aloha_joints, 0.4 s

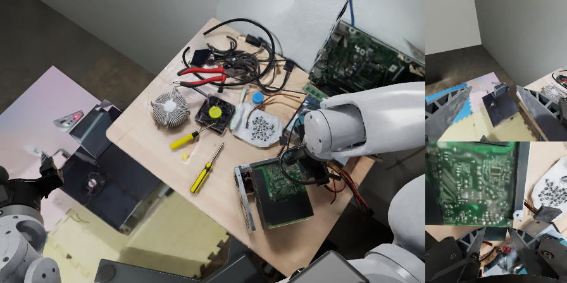R joints -57 -8 5 -117 22 45 21, 199 -309 46, 3 -1 -100, 94 -33 3, 40. L joints 96 -56 -82 -127 -51 52 29, 462 196 259, 82 -11 -56, -14 -99 -1, 83. Camera 113 16 900, 29 -20 -94, -57 -82 0
[1.681, -0.983, -1.426, -2.208, -0.886, 0.905, 0.508, 1.00, -0.999, -0.139, 0.081, -2.048, 0.376, 0.784, 0.375, 0.48]

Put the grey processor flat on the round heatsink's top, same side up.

[1.681, -0.983, -1.426, -2.208, -0.886, 0.905, 0.508, 1.00, -1.020, -0.064, 0.073, -2.164, 0.409, 0.817, 0.317, 0.00]
